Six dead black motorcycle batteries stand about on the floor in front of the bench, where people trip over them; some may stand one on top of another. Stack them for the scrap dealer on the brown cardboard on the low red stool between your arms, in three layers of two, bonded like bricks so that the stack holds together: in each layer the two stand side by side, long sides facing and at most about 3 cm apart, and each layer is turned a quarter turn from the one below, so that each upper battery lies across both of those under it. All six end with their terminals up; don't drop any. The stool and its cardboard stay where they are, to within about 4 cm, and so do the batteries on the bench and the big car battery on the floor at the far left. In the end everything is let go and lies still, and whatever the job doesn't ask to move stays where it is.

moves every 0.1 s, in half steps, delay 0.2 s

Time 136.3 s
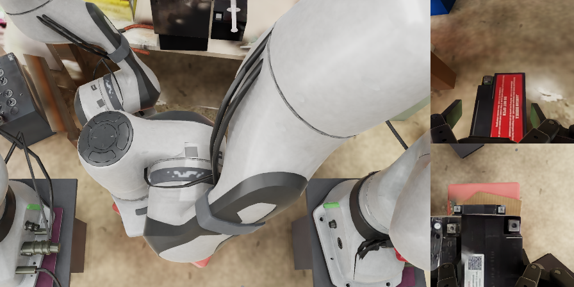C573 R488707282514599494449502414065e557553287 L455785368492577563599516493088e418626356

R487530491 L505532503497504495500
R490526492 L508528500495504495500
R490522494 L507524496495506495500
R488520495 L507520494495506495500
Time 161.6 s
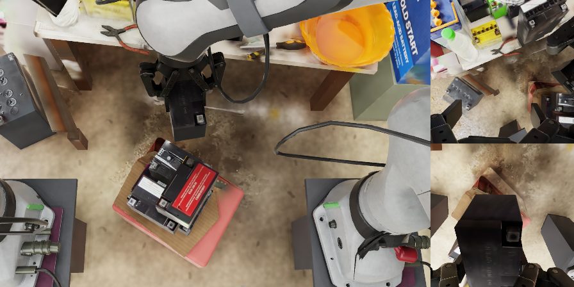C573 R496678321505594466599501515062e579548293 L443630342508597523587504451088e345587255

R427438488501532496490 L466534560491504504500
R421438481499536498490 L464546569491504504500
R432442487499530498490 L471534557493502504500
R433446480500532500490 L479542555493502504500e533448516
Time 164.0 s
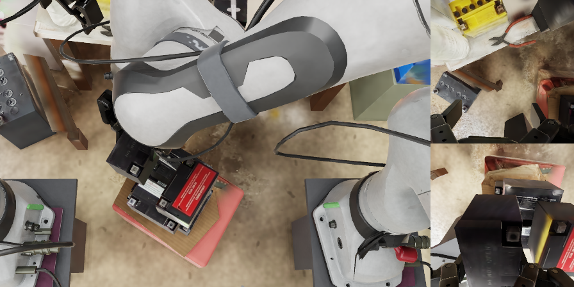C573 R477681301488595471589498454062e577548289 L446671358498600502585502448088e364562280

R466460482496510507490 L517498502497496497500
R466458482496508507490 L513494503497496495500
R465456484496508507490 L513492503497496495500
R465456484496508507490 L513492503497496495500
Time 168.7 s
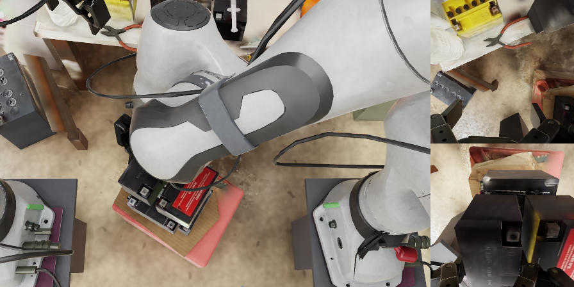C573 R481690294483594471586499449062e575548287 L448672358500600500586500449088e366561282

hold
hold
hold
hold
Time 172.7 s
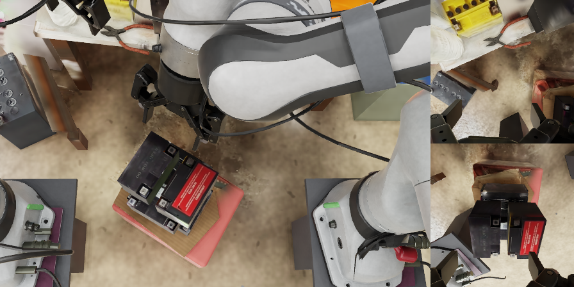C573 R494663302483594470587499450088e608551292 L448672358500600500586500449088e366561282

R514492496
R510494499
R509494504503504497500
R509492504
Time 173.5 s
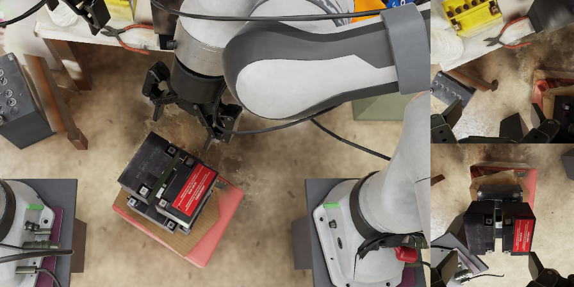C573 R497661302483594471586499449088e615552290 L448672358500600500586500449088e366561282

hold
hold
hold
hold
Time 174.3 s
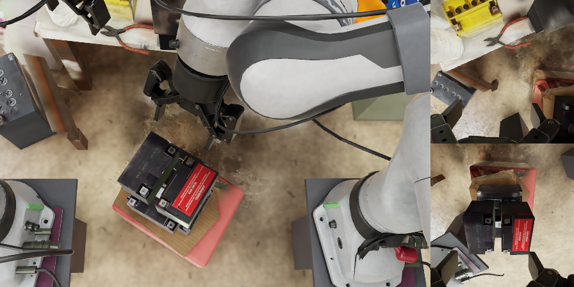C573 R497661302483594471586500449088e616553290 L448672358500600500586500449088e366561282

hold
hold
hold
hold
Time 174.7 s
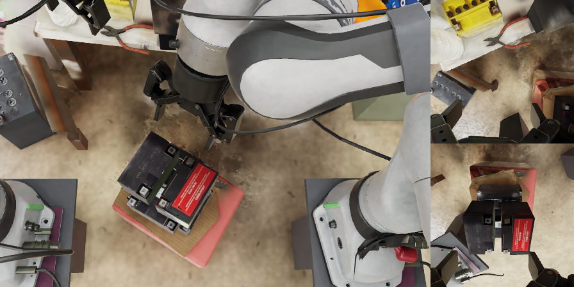C573 R497661302483594471586500449088e616553290 L448672358500600500586500449088e366561282

hold
hold
hold
hold
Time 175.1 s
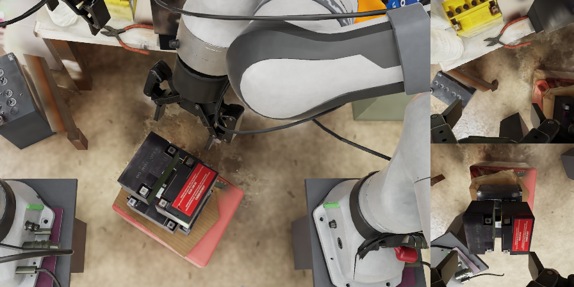C573 R497661302483594471586500449088e616553290 L448672358500600500586500449088e366561282

done
